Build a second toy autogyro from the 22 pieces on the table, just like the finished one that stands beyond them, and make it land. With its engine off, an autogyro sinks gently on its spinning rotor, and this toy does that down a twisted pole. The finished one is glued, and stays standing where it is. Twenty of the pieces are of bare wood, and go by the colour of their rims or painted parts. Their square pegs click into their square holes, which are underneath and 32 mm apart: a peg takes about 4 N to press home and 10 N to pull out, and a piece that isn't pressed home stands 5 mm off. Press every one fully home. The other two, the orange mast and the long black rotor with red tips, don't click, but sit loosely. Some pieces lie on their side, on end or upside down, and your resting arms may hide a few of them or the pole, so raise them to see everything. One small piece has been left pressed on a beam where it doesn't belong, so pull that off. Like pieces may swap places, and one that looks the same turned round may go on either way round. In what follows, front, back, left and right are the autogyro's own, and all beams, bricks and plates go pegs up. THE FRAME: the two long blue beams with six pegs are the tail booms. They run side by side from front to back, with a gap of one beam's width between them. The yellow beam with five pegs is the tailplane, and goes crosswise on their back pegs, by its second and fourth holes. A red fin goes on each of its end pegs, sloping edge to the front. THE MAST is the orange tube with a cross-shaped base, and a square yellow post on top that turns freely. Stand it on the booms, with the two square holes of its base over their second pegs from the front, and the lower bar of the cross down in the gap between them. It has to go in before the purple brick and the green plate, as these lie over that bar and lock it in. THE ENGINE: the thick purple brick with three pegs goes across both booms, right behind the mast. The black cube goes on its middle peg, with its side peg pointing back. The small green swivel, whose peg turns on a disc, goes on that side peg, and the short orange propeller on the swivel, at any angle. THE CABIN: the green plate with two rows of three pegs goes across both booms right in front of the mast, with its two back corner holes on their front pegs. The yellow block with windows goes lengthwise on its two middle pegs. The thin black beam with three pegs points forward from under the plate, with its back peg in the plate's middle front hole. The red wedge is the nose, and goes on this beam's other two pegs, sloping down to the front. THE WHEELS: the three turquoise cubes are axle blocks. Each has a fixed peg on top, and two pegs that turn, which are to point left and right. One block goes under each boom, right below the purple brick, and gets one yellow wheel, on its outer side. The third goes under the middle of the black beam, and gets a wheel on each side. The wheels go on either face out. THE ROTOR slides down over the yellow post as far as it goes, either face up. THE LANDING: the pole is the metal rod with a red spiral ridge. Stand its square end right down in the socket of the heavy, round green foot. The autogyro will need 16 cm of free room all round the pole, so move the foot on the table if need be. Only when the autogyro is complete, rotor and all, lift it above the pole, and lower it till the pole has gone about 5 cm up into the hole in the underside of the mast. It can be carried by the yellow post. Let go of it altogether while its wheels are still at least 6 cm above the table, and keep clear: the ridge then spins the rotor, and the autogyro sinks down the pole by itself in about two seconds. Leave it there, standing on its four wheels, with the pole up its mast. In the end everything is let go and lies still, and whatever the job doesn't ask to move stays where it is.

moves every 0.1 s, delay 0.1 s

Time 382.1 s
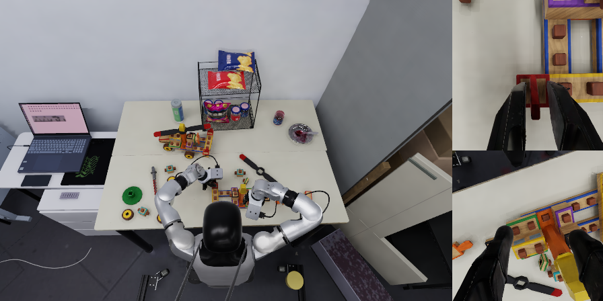C558 R532747335487599498405488528045e576697311 L492774371549587502505500400018e446718332

R514490497498519505500 L490470501
R513492498497518504500 L489462500
R510494499498515503500 L490464500
R512495499498516503500 L495479500
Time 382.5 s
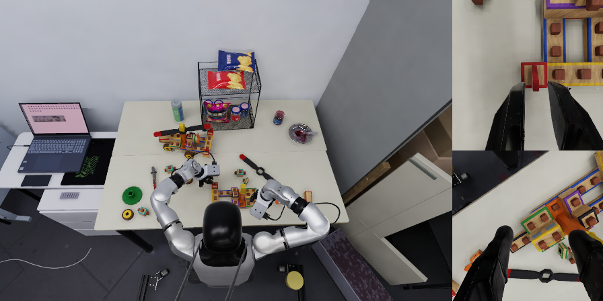C558 R537744334481598500414484549045e579698302 L488764371548588503505500400018e444713331

R515495500497519503500 L499491500
R517495500496522502500 L500495501
R517495501496523502500 L500495502
R519496502496523501500 L500495502
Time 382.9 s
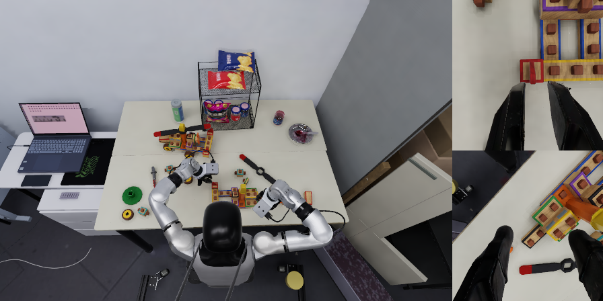C558 R543742334479598503428483568045e581698296 L488762370548588502505500400018e443711330

R519497502495523501500 L500495502
R519498502495523500500 L501496502
R519499502495523500500 L500498501
R520500503495523500500
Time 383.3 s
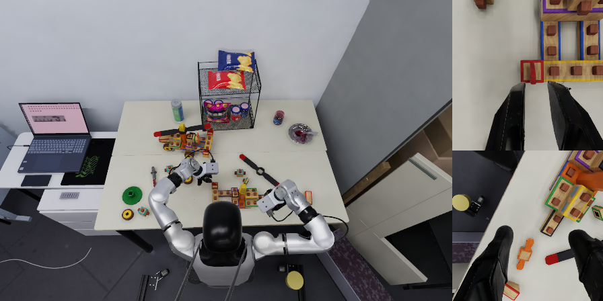C558 R549741335480598504449486585045e581699292 L488761371549587502505500400018e443711330

R520500504495524500500
R520502503494524500500
R520503503493524500500
R521504503493524500500
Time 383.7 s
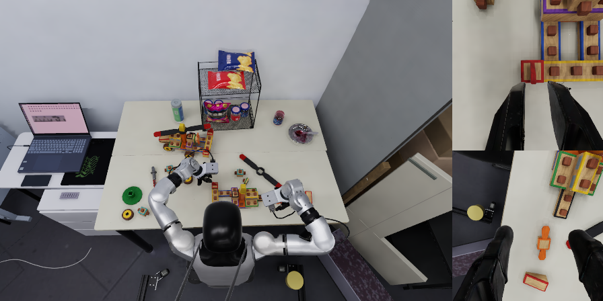C558 R556741336482598504475491596045e582699291 L488761371549587503505500400018e442711330

R521504503494524500500
R521505503494524500500
R521505504494524500500
R521506504494524500500
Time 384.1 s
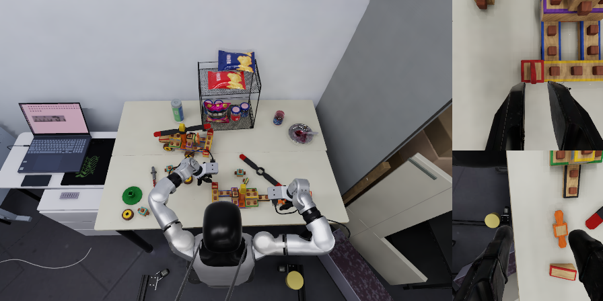C558 R562742337482598503502498600045e582699291 L487761371549587503505500400018e442711330

R521507505495523501500
R521508505496523501500
R521508506497524501500
R520508506497524502500
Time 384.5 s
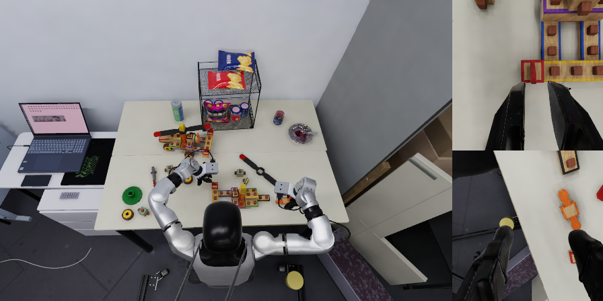C558 R570744338482598502530503595045e582700292 L487761371549587503505500400018e442711330

R520509506497524503500
R520510506498524503500
R520510506499524503500
R520511507500524504500
